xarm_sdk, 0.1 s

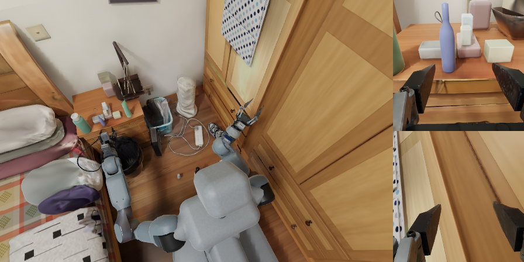R 347 -378 868, 17 -68 72, -84 -48 -25, 60. L 763 403 526, 99 -2 -17, -2 -100 -1, 64. Camera -100 143 1632, 47 -21 -86, -40 -92 0
right.set_servo_cartesian([347.1, -377.8, 868.3, -19.5, -40.4, 132.4])
right.set_gripper_position(507)
left.set_servo_cartesian([762.7, 403.3, 526.3, -176.6, -80.4, -4.6])
left.set_gripper_position(540)

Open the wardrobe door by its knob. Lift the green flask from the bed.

right.set_servo_cartesian([334.6, -383.2, 888.6, -22.0, -38.4, 131.5])
right.set_gripper_position(503)
left.set_servo_cartesian([767.3, 406.1, 529.1, -179.0, -80.3, -2.3])
left.set_gripper_position(533)
